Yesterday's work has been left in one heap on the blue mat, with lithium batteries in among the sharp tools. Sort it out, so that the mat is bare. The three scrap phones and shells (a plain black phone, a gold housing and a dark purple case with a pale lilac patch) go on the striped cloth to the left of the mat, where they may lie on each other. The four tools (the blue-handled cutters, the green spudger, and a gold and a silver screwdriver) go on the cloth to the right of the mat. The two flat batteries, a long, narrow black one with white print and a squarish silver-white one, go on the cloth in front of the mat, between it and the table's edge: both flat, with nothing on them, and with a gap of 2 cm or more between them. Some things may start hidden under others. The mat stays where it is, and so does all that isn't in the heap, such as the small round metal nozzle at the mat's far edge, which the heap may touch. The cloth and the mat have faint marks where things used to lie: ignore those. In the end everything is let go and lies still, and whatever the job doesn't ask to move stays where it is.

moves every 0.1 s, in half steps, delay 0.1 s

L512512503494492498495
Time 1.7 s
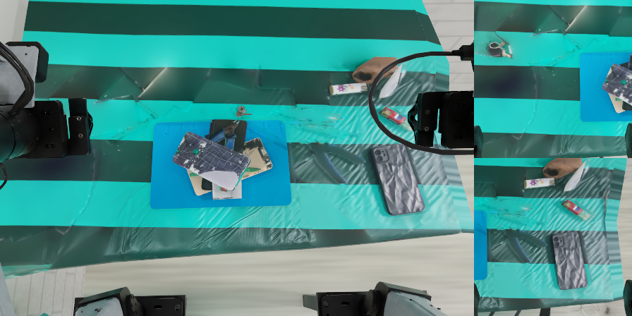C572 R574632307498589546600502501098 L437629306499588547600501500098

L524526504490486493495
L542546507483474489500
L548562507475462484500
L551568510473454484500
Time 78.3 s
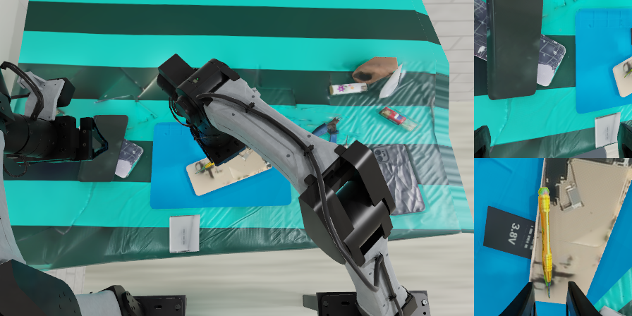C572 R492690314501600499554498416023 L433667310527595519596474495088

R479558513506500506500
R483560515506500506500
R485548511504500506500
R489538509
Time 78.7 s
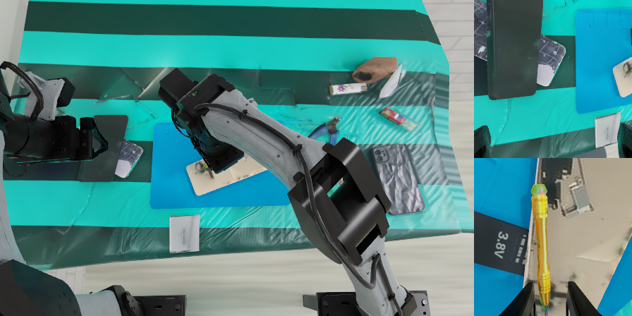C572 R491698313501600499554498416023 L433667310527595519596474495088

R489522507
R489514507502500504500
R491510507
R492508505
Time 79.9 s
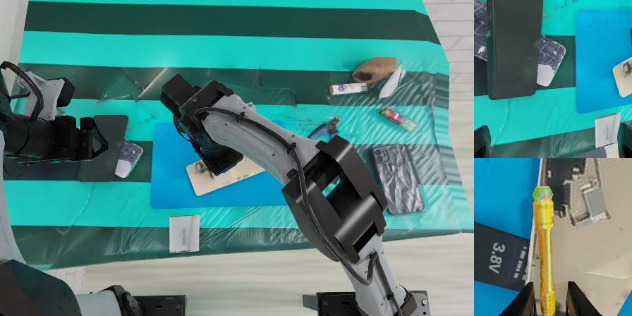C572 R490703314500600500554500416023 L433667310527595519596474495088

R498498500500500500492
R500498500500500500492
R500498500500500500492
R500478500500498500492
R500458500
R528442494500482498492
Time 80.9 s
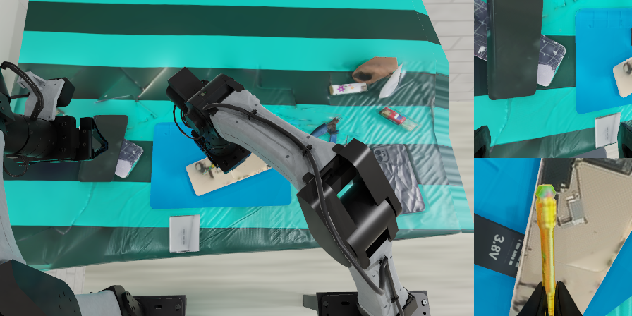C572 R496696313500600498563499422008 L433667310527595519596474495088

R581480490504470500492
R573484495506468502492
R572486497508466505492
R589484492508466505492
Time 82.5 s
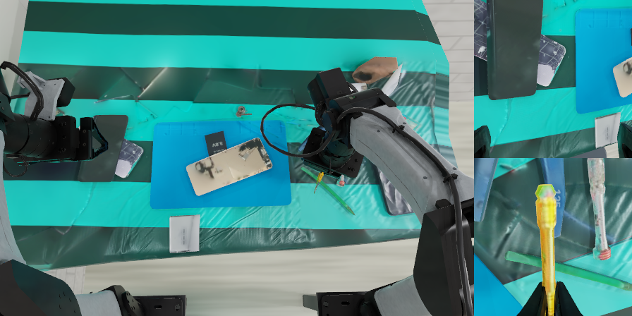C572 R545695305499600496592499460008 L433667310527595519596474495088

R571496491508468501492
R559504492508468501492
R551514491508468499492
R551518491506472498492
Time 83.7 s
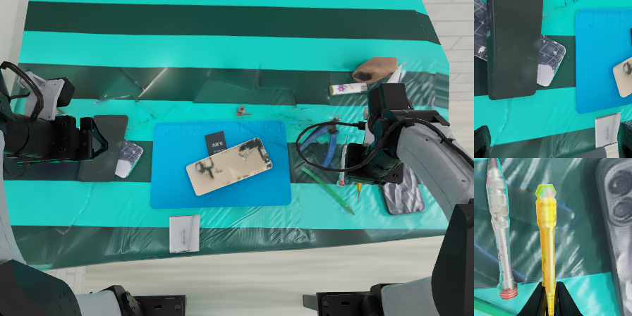C572 R563702303499600498598501483008 L433667310527595519596474495088

R510520495
R508516495
R508510495
R508506495
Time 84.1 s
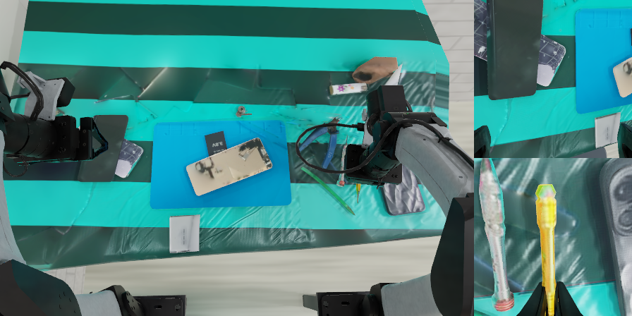C572 R563704303499600498599501483008 L433667310527595519596474495088

R508504495
R509504493
R509504493
R508502495
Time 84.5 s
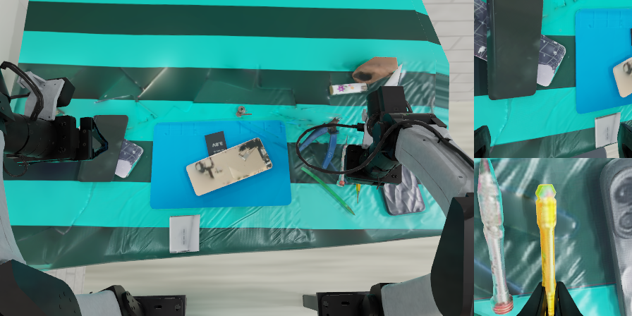C572 R564705303499600499599501484008 L433667310527595519596474495088

R506498498
R504496502
R502496502
R500496502
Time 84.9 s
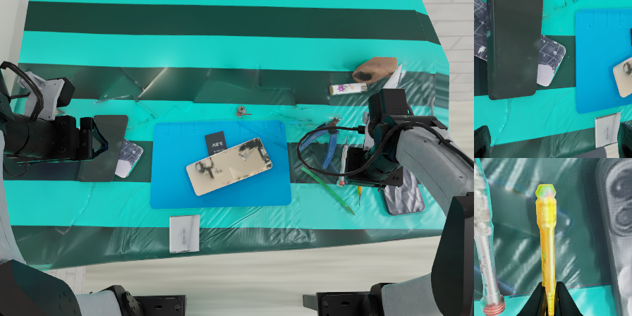C572 R564705302499600498599501484008 L433667310527595519596474495088

R500494502
R500496500
hold
hold
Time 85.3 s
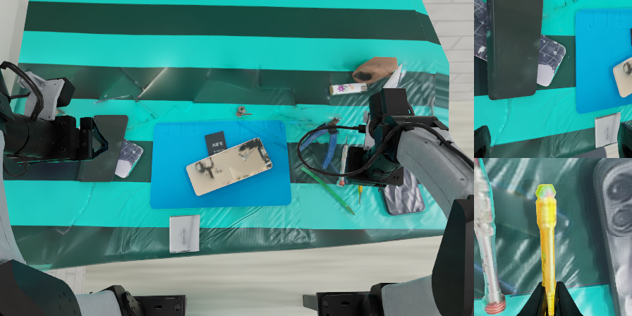C572 R565705302499600499599501485008 L433667310527595519596474495088

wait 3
R500500500500500500514 L516504499500508502505
R500500500500500500514 L534508500500516504505
R500478500502500502512 L560516500499528508500
R500458500502502504500 L578522499499538512500
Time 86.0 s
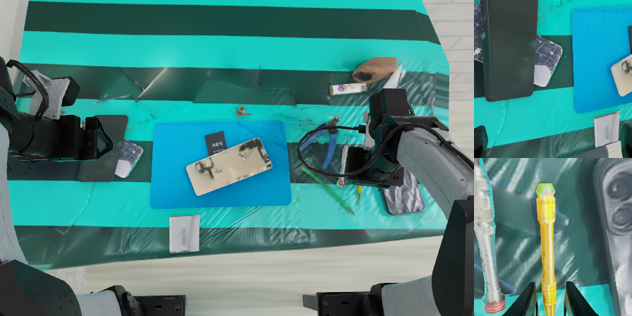C572 R565704302499600499599501485021 L436667311526595518596475491092

R498460500 L557520494499528510500
R490452505503500508500 L553522494499530510500
R483452509503500512500 L556524496499532512500
R483460507501500510500 L546522495499528512500
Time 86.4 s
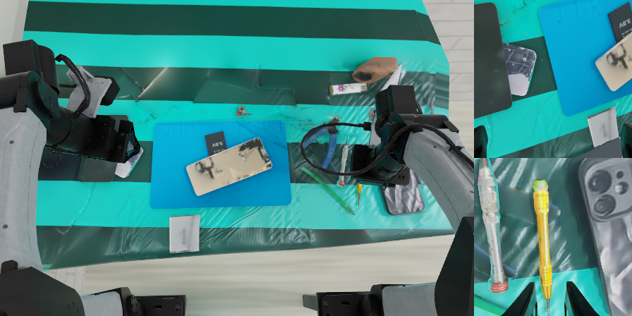C572 R565699302499600501599501483021 L447669312525596514594479474092

R481456509503500512500 L557524494497532512500
R479452509503500514500 L559530494497534514500
R481460507503502512500 L544528495495526512500
R477452510505502512500 L554534496495532512500
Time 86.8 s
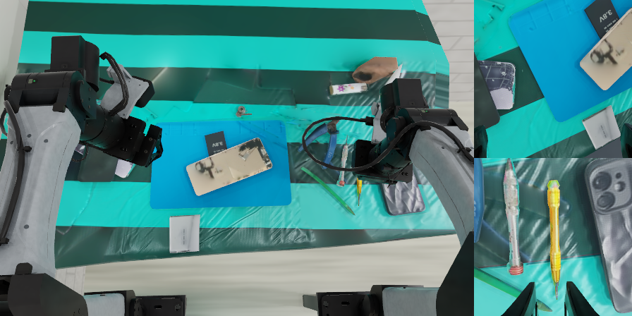C572 R563694303495600503598505483021 L458670312522597511589485457092

R473450510503502514500 L556540496493534514500
R475458510503502512500 L542534497493528512500
R471454512505502514500 L554532498495532514500
R467452510503504516500 L558530504497534514500
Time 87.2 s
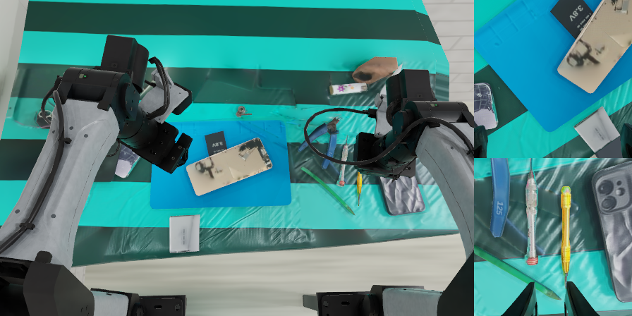C572 R562688304491600505598509483021 L468673312519598506582488444092

R471458508503504514500 L544522507499528512500
R467452514505504514500 L556524508499532512500
R463450511505504514500 L558524508499534514500
R467458510503502512500 L546520507499528512500
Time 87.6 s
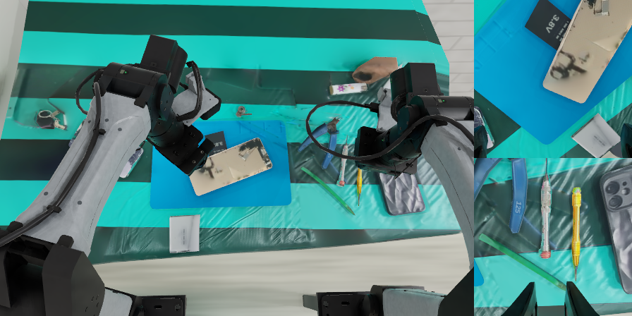C572 R560683305487599507597515482021 L478676312514599504572493431092

R465452512505502514500 L554524502497534514500
R465450510503502516500 L558526502497536516500
R467456510503502514500 L542522503497528514500
R467456512505502514500 L548526497495532514500
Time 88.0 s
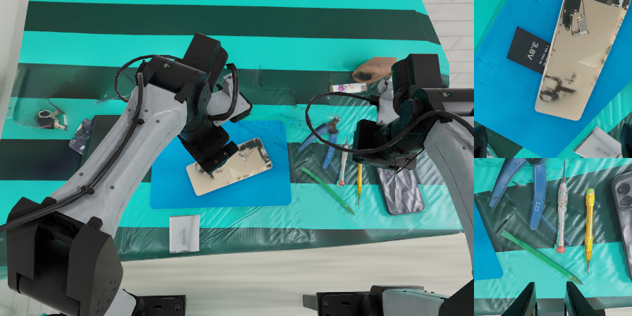C572 R557678306483598508596518481021 L487678314510599503561497421092

R467460508503502512500 L542526495495530514500
R469460508503502512500 L542522501495530514500
R469460510505502512500 L538528495495528514500
R473466508505502510500 L527530492493526514500
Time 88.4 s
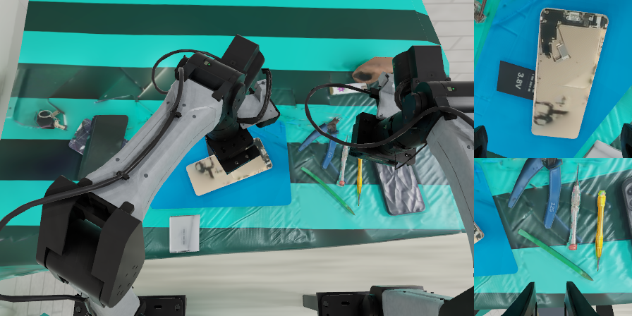C572 R554673308479597511595523480021 L498680315505600502547500411092

R474470506503500510500 L519530491493522514500
R478474506503500508500 L510526495493518512500
R477474508503500508500 L502526494495512510500
R479476509503500508500 L497526492495506508500
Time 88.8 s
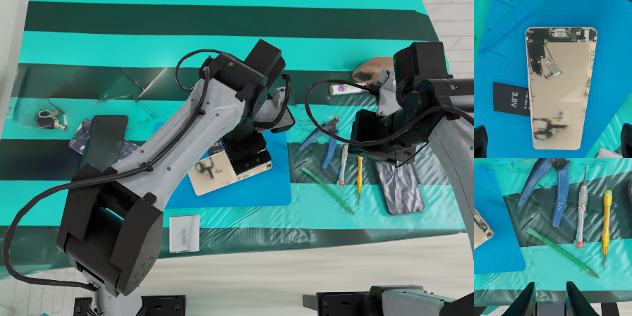C572 R553671308477597511595525480021 L502683315502600502538501407092

R479474509503500508500 L495530492495504508500
R479476509503500508500 L497536492493504508500
R479476509503500508500 L497542490493504508500
R479478509503500508500 L495544488491504507500
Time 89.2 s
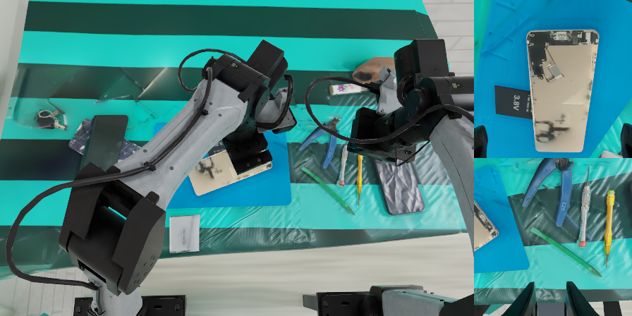C572 R552669308476596512594526480021 L503684316502600503537502407092

R479478509503500508500 L493538487493504508500
R481482507504500506500 L493532487494502506500
R481484507504500506500 L493528487494502506500
R483484507504498506500 L493526487494502506500
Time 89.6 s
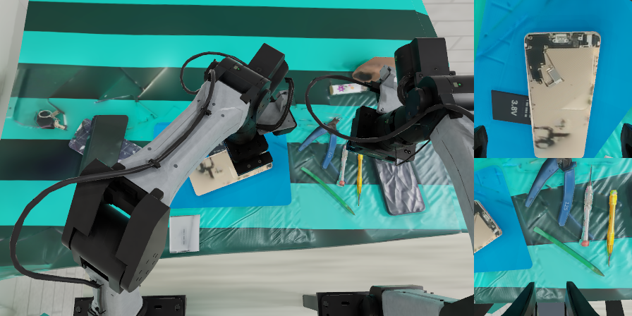C572 R552669308475596512594527479021 L503686316502600502536502407092

R483484507504498506500 L493524487494502506500
R487486507 L491524487493502508500
R492490505 L493520487494502506500
R496496502 L495514492496502504500
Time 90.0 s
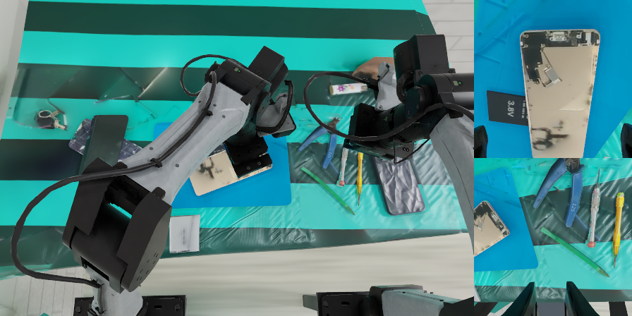C572 R550667309473595513594529481021 L503687315501600501536501407092

L496508496
hold
hold
hold
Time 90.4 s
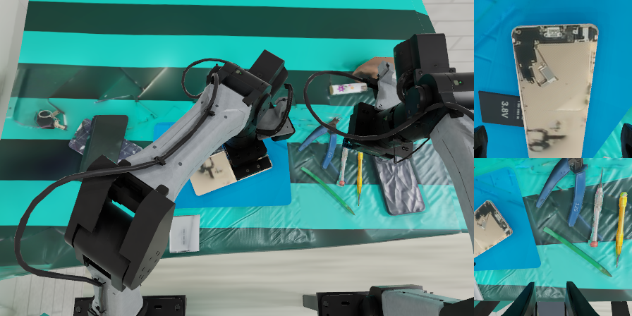C572 R550666309472595513593530481021 L502689314499600499535500406092

L506526504
L511552509502500498500
L512568507
L510568505
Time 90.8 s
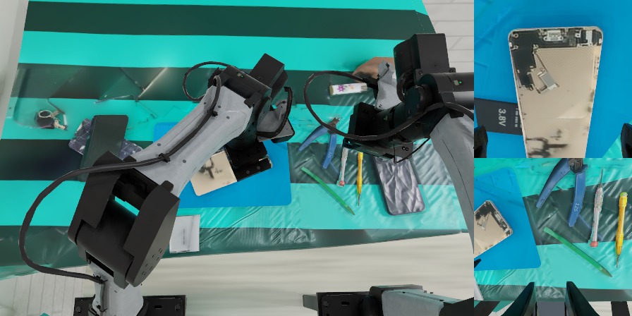C572 R550666309472595513593530481021 L503694314499600499535499406092

L507548509
L507534509504500496500
L507522511
L506516506
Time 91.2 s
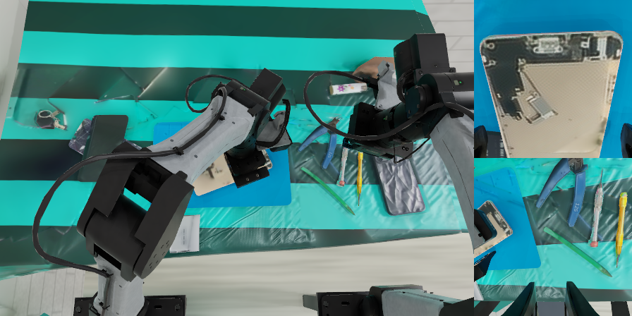C572 R550666309472595513593530481021 L503702313499600498535499406092

L502510502
L500504500
hold
hold
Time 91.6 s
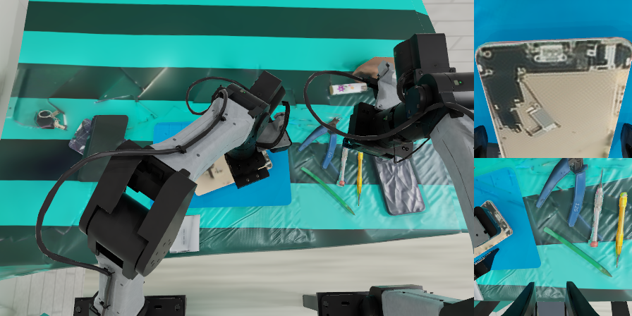C572 R550666309472595513593530481021 L503704314499600499535499406092

hold
hold
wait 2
L500498502500500500460
L500496502500500500460
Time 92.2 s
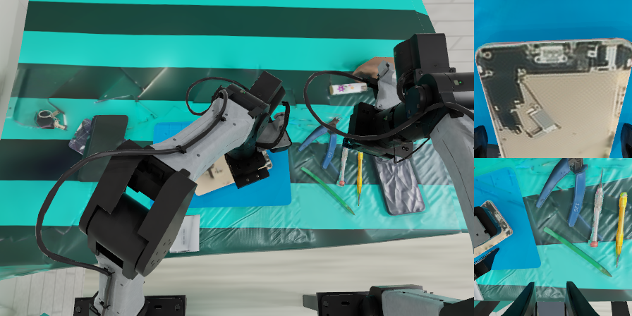C572 R550666309472595513593530481021 L503704314499600499535500406083

L500498502500500500460
L500498502500500500460
L500496502500500500460
L500498502500500500460
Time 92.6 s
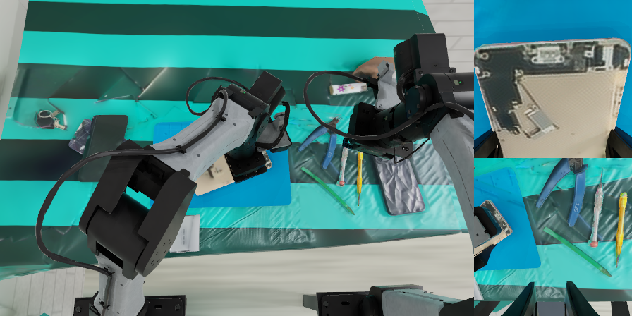C572 R550666309472595513593530481021 L503704314499600499535500406071

L502478502
L502460500500498500490
L478438506500492500490
L455422513502484500490
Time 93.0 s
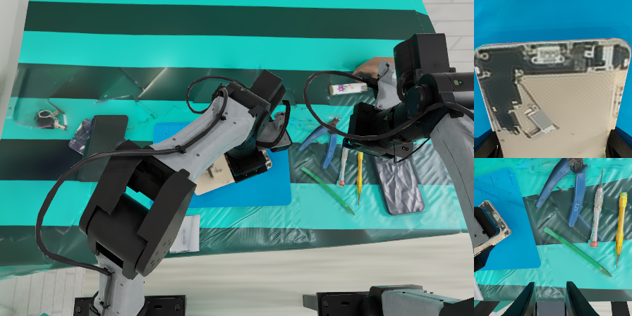C572 R550666309472595513593530481021 L503703314499600499535499406071

L429430515502482498490
L414442522504480498490
L408460520504482498490
L435480506500490500490
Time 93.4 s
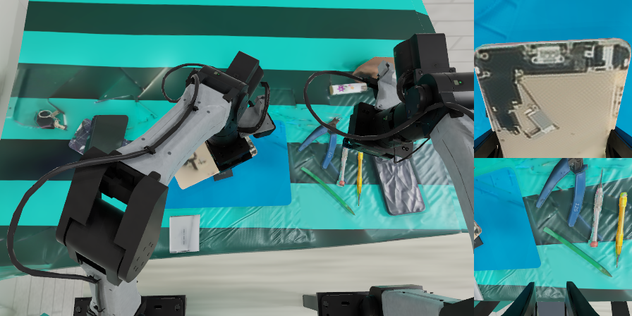C572 R550666309472595513593530481021 L493695318499600500543500410071

L436488502498492502490
L431486507500492500490
L415482510502490500490
L431480507502492498490
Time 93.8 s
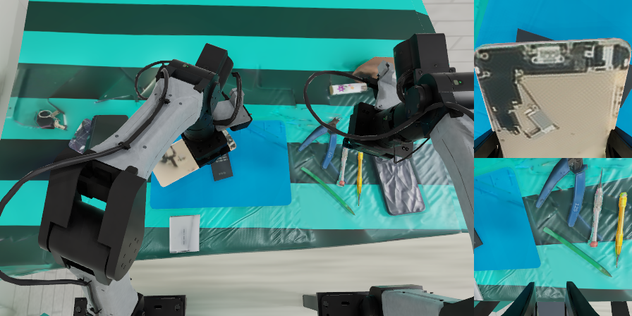C572 R550666309472595513593530481021 L482694320499600498549499413071

L435478510504494498490
L433480509502494498490
L421482511502490500490
L435484506502492500490
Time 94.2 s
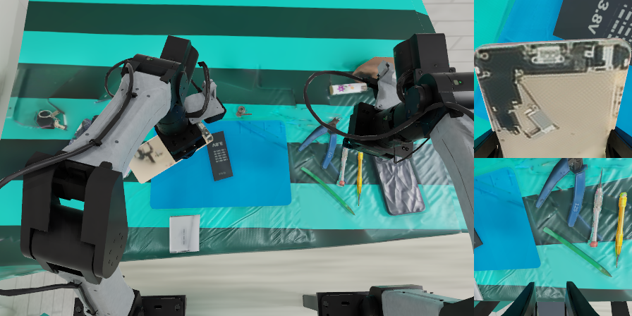C572 R550666309472595513593530481021 L470693323499600499554500416071

L437482506502492498490
L433480507502492498490
L421478511502490498490
L437476510502492498490
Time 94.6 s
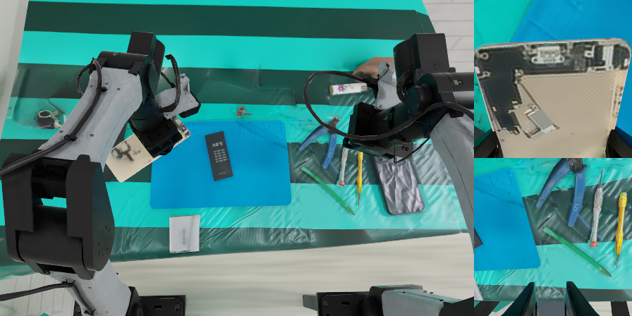C572 R550666309472595513593530481021 L461693324498600498558500419071

L441478516504492498490
L438484520504492498490
L426490521504490498490
L439494516502492498490
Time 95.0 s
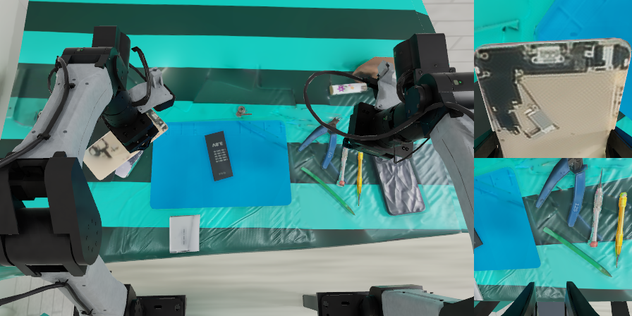C572 R550666309472595513593530481021 L447691327499600500564501423071

L451510513500494498490
L463520511498496498490
L465524514500496498490
L465522518502494498490
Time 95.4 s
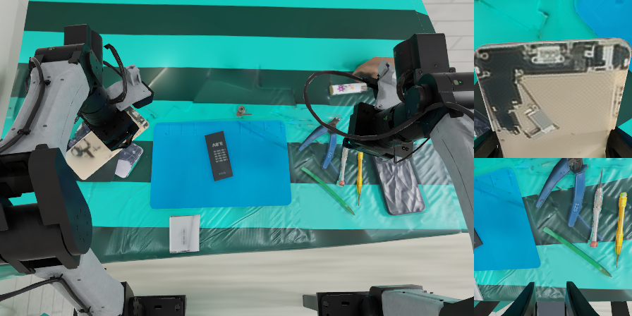C572 R550666309472595513593530481021 L439693327499600498568500426071

L473512518504496500490
L485514517
L491514515
L491516513
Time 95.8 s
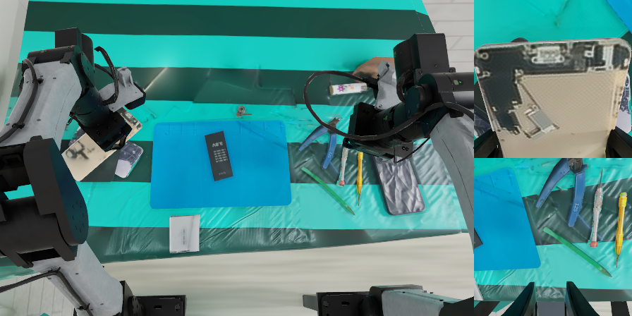C572 R550666309472595513593530481021 L435696328499600498569499427071

L491520511
L492520505
L494522502
L496524498
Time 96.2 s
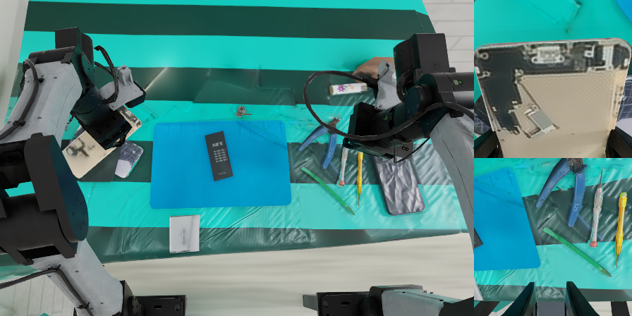C572 R550666309472595513593530481021 L435697330499600500569501427071

L496520498
L496516498
L496512500
L496510498
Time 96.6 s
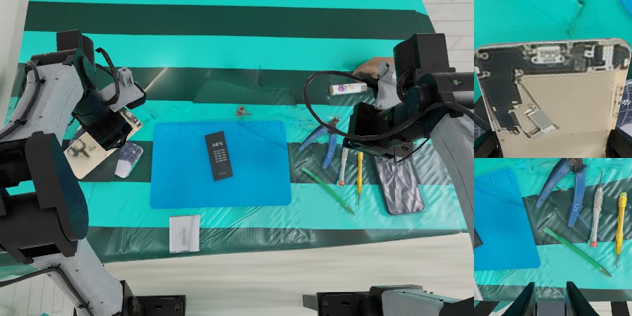C572 R550666309472595513593530481021 L435699330499600500569501427071

L496510498
L496510496
L498506498
hold
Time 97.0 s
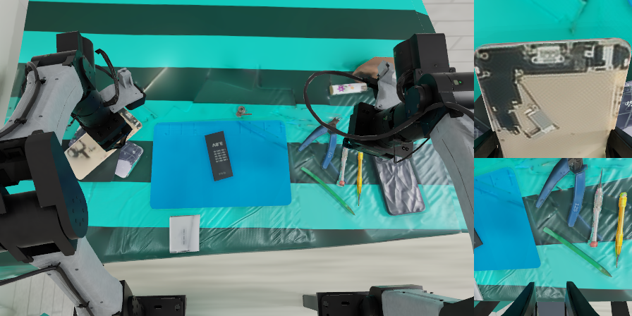C572 R550666309472595513593530481021 L434700330499600500569501428071

hold
hold
hold
R474508504498496496540 L500500500500498498514
R447516508497490492540 L500500500500498498514
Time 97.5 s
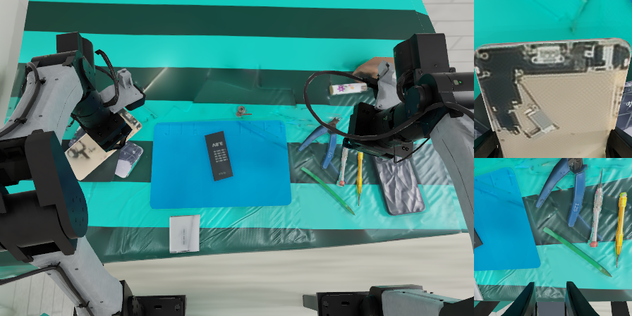C572 R550666309472595513593530481021 L434700330499600499569500428071

R425524513497486488524 L500488500502498498513
R421526517497488486500 L502476500502496496500
R425526519499490486500 L504464500504496494500
R451516517501496488500 L504464500504496494500
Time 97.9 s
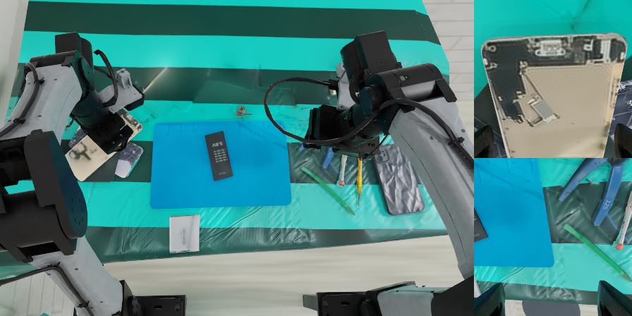C572 R536670310476597507596524490063 L434700329499600499569500428083

R453516517501496488500 L504446498509492489500
R447518516501494488500 L504428496513486485500
R431522519499490486500 L504412494517482481500
R445520512499492488500 L506422496517486485500
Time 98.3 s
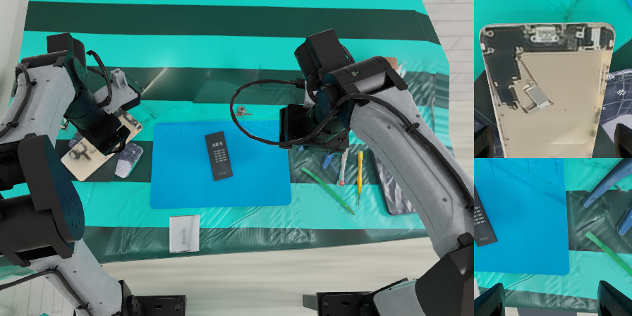C572 R526673312481598505598519496063 L433697328504600500572497431083

R449520513499492488500 L509428487515486483500
R447520512499492486500 L512434477513484481500
R433524515499490484500 L510432465514482477500
R447522506497492488500 L512444467511486481500
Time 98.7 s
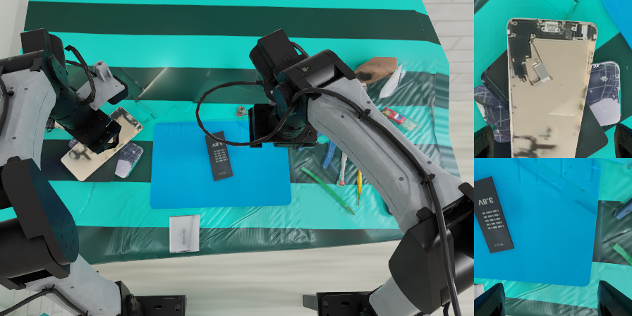C572 R514676315486599504599514503063 L432688326510599507577497436083

R454522501495492486500 L514444467511486481500
R454522503495492484500 L516444465511484479500
R441524510495488482500 L515440459512482477500
R452524501495490484500 L514446467511486481500
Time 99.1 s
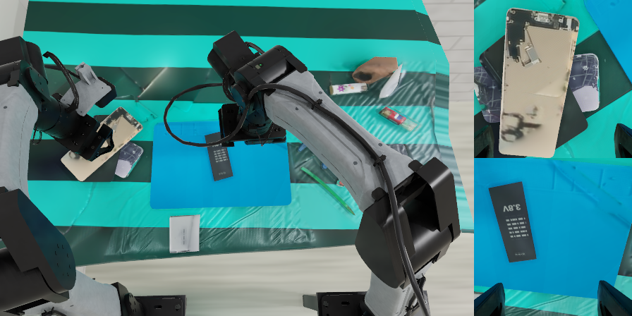C572 R503680317490599503599509510063 L432682321517598513581493442083

R464526496493490483500 L516446467511486481500
R480522495493494483500 L518450469511488481500
R478522500495494486500 L516452465511486479500
R482522497495494486500 L514452471511488481500
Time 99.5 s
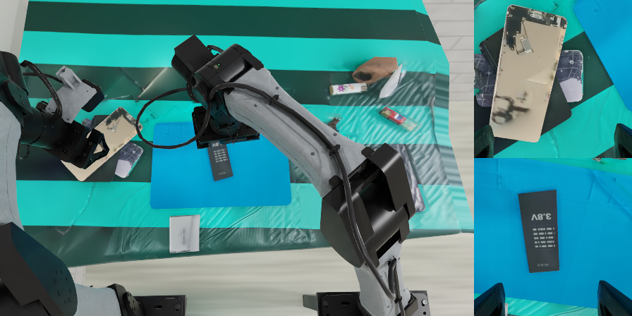C572 R493683318495600502599505516063 L432675316523595519585490448083

R489520491493494485500 L516458477509492485500
R499520492495498488500 L517464481507494486500
R507522492495500490500 L517470483507494488500
R513526493495500492500 L515470483507494488500
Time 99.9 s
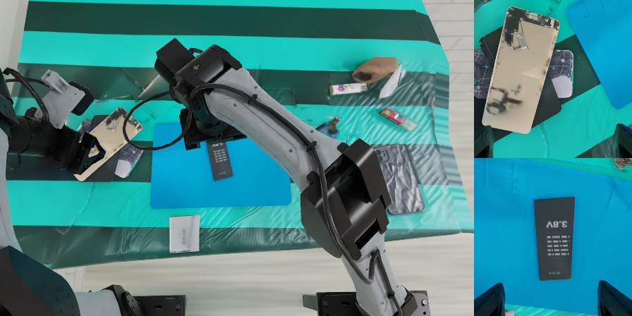C572 R489685319498600501598502519063 L432671313528593524586487451083

R513528493497500492500 L513470483507494488500
R511532493497500492500 L513470485507494490500
R511534493497500492500 L513472485507496490500
R509530493496500494500 L515476489507496492500
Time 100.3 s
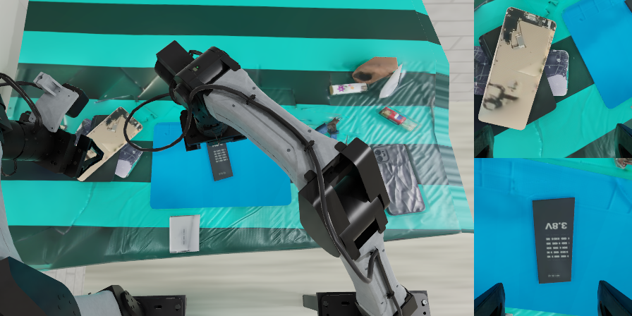C572 R489687319498600501598502519063 L432669312530592526587485453083

R511526493496500494500 L513480491505498492500
R511522491494500494500 L513484493504500494500
R511520491494500494500 L512484495504500494500
R511520491494500494500 L512484497504500496500
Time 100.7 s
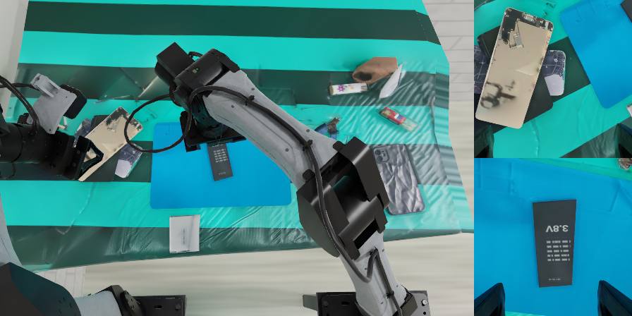C572 R489688319498600501598502519063 L432668311531591527587484454083

R511520491494500494500 L510484497
R511516491496500494500 L510486497
R509512493496500494500 L508490497
R506504496 L504494498
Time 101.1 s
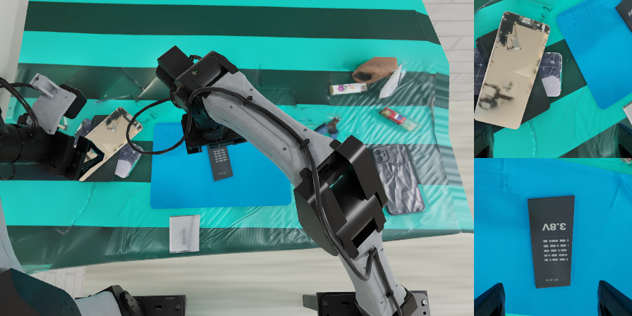C572 R490690318500600499598500519063 L433667311532591528587484454083

hold
hold
R500496500
R500496500
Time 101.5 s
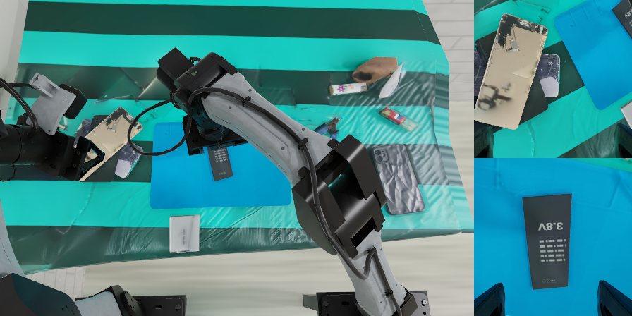C572 R490691318501600498598499520063 L434666310532590528587483454083

R498496500
R498496502
R498496504
R498496504
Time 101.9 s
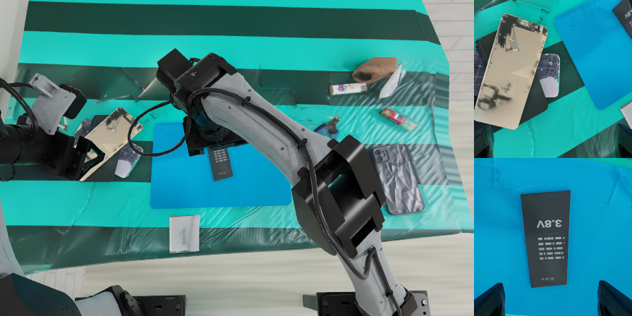C572 R491691317502600498598498520063 L434666310532590528587483454083

R498496504
hold
hold
hold
